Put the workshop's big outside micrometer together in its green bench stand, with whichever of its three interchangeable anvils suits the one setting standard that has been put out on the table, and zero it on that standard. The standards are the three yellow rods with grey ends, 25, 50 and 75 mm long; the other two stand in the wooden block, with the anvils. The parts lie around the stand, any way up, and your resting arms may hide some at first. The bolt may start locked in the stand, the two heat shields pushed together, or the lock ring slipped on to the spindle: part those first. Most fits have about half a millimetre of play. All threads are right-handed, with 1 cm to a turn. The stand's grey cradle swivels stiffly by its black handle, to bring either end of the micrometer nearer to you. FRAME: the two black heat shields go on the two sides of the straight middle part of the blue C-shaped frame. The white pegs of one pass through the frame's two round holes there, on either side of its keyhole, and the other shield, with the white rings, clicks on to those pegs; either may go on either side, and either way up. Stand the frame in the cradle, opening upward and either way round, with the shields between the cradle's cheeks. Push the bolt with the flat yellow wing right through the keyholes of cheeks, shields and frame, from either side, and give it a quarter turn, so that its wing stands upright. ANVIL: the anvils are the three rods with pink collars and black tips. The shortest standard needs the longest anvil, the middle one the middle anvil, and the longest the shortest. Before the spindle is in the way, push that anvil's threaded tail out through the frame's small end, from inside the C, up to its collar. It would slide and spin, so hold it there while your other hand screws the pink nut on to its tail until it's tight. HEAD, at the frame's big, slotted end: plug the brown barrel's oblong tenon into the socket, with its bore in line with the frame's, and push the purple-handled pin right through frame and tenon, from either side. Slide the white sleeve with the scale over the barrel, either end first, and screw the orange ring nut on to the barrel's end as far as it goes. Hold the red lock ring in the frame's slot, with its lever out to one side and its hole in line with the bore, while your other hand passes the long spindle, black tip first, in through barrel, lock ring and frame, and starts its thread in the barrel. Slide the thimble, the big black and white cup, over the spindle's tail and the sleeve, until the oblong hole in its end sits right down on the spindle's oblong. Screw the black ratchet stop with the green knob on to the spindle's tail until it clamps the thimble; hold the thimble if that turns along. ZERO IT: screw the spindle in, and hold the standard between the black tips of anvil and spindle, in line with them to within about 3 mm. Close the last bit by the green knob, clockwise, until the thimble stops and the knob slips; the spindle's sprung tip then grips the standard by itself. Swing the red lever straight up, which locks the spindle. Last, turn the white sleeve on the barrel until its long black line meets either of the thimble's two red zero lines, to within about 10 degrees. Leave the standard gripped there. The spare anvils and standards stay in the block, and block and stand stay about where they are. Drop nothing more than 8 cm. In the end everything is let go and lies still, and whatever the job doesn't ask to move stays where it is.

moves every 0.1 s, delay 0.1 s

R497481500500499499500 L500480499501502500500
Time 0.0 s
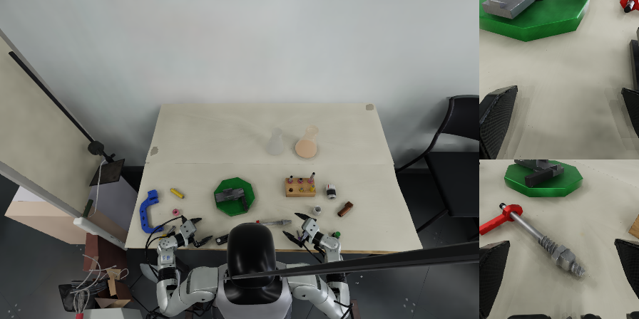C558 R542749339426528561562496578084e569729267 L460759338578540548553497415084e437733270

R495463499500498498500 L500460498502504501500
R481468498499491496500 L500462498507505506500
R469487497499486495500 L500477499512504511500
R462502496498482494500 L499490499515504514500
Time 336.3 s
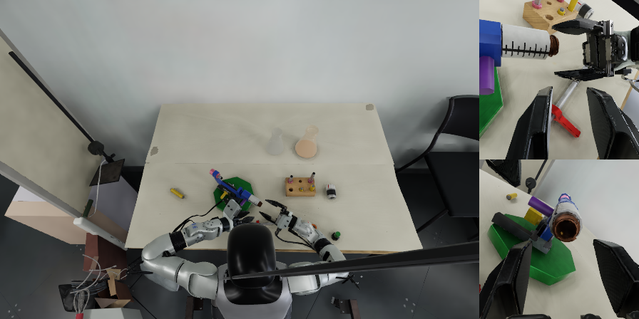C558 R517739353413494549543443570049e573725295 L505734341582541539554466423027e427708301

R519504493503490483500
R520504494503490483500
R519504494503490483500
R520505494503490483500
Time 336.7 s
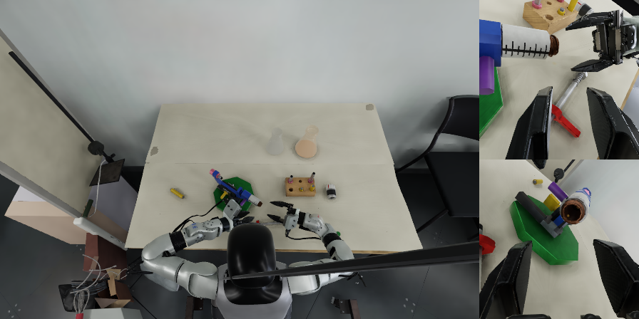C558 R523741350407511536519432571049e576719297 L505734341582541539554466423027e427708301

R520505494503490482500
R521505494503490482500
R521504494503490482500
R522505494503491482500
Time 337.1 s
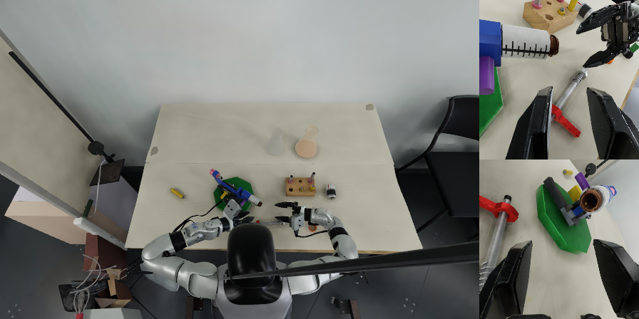C558 R529742348408530523493427568049e577714300 L505734341582541539554466423027e427708301

R522505494503491482500
R522506493503490481500
R522506493503490481500
R523506493503490481500
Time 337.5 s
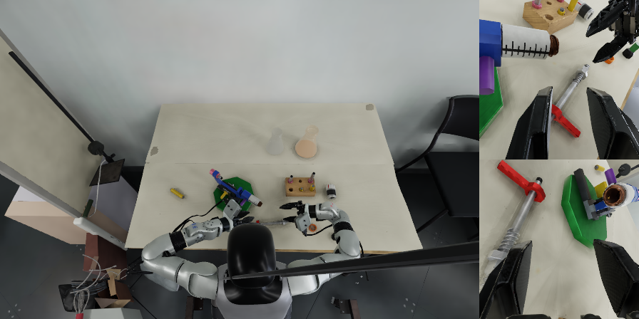C558 R535744346413549513468427561049e578710302 L505734341582541539554466423027e427708301

R523507493503490480500
R523507494503491480500
R523506493503491480500
R523506494503491481500
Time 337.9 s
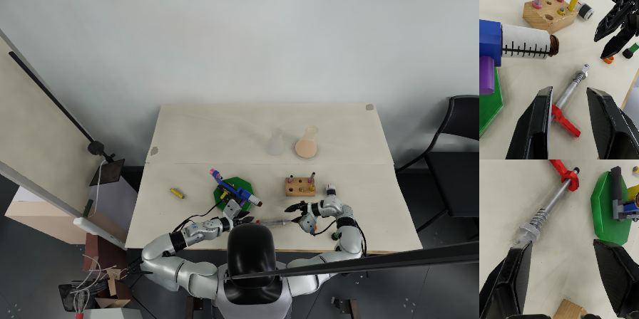C558 R542746344426567504444434551049e578706304 L505734341582541539554466423027e427708301

R523505494503490481500
R523505494503490481500
R524505493504490480500
R524505493504490480500
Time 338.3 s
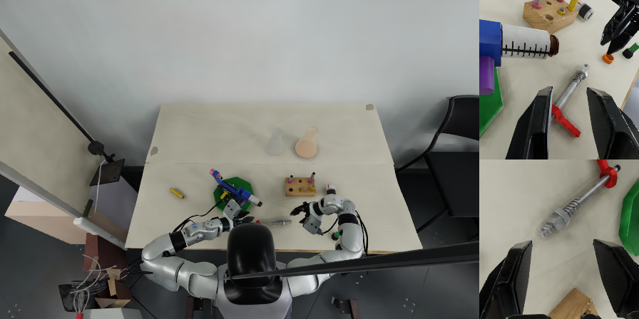C558 R549747342442581499425447539049e578703305 L505734341582541539554466423027e427708301

R522503495505490480500
R522503495504490480500
R522502495504490481500
R522503495504490481500
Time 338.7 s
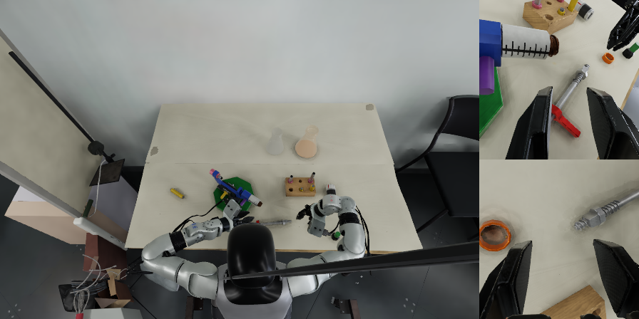C558 R556749339463593497410465525049e579701304 L505734341582541539554466423027e427708301

R515501498503494487500
R515501497503494488500
R515501497503495488500
R516501497503495488500
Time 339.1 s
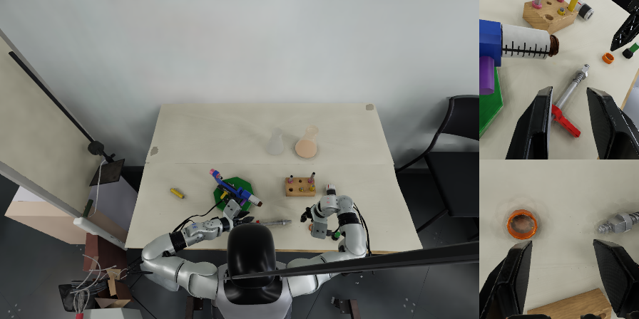C558 R561750338478598497403479514049e579701303 L505734341582541539554466423027e427708301

R511500499502497492500
R510500499502498493500
R511500498502497492500
R512501498502496491500
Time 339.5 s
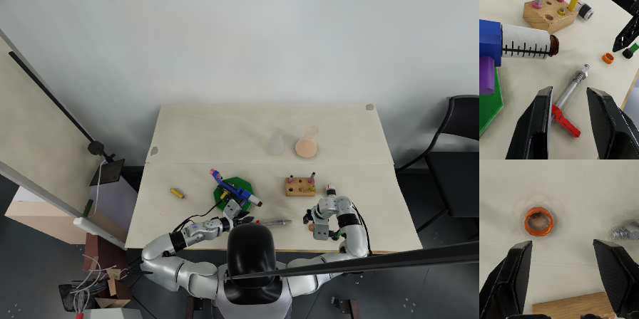C558 R564751338488599499401488507049e580700302 L505734341582541539554466423027e427708301

R513500498502497491500
R512500498502498492500
R508499499501499495500
R505499500
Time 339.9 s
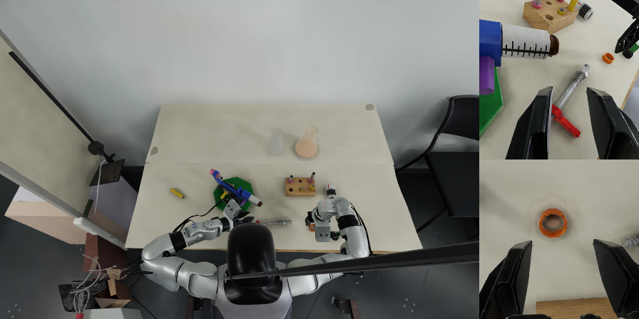C558 R566751337496600501400496501049e580700301 L505734341582541539554466423027e427708301

R504499500
R504499500
R504499500
R503500500
R503500500
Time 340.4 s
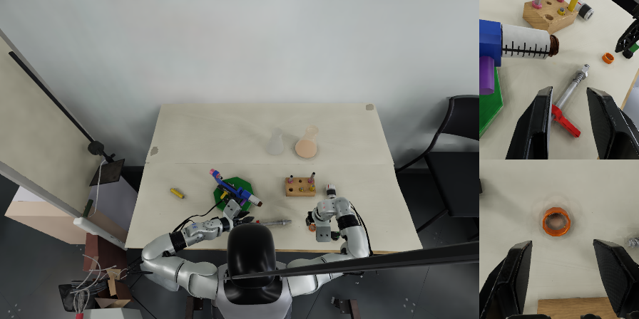C558 R567751337497600501400497501049e580700301 L505734341582541539554466423027e427708301

hold
hold
hold
hold
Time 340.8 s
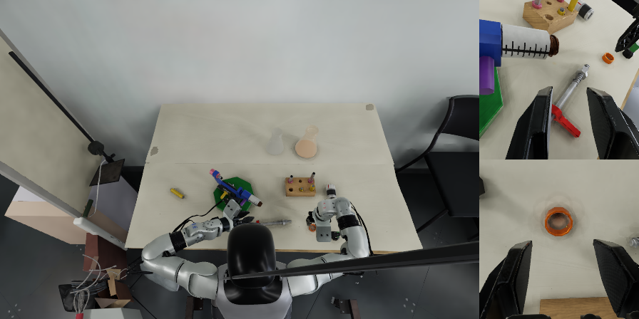C558 R567751337498600501400498502049e580701301 L505734341582541539554466423027e427708301

R501509500499498499500
R501516500499497498500
R501516500499497498500
R501513501
R500511502
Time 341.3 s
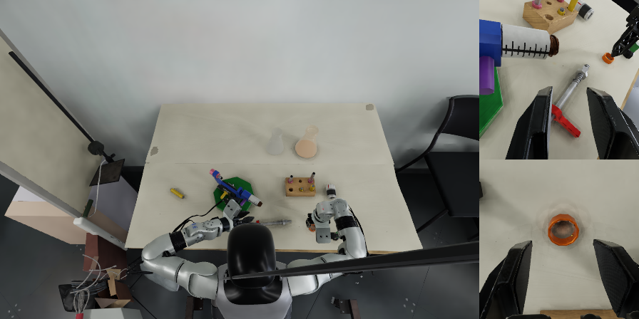C558 R568755337500600500400500500049e580704301 L505734341582541539554466423027e427708301

R499511501
R499509501
R499509500e499500502
R498506501500499500500e500496502
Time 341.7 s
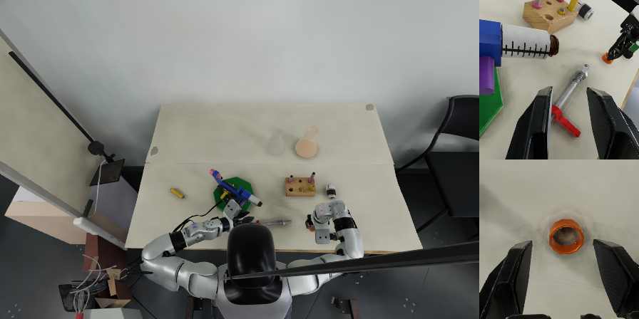C558 R568759337500600500400500500049e579707302 L505734341582541539554466423027e427708301

R500506500
R497507500
R498506500
R497504501
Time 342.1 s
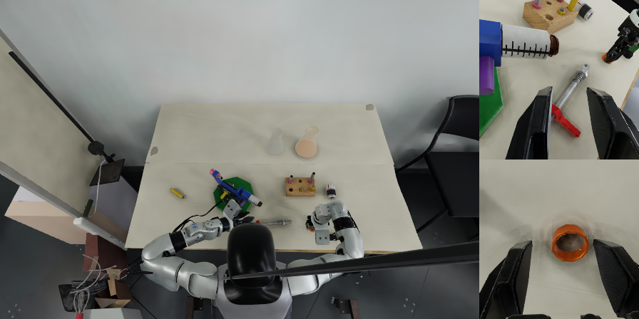C558 R569761336501600499400501499049e579707302 L505734341582541539554466423027e427708301

R497502502
R497502501
R497501501500499501460
R497501501500499501460e500496502
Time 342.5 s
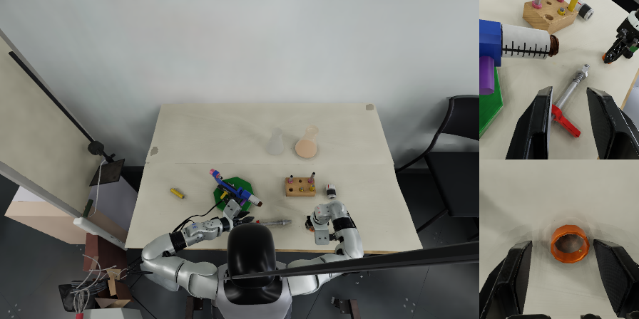C558 R569762337502600500400502499042e579707302 L505734341582541539554466423027e427708301

R497501500499499501466
R498501499499499500473
R498501499500500501473
R498501500500500501473
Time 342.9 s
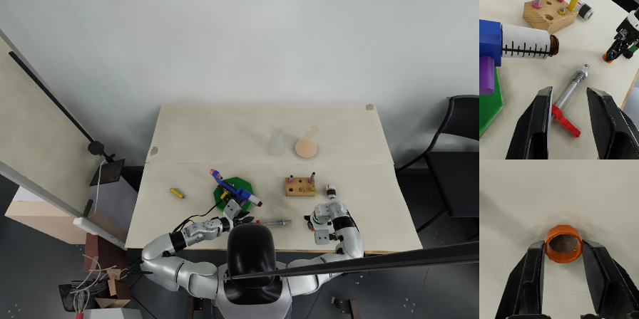C558 R569762337501600500400501498028e579706302 L505734341582541539554466423027e427708301

hold
hold
hold
hold
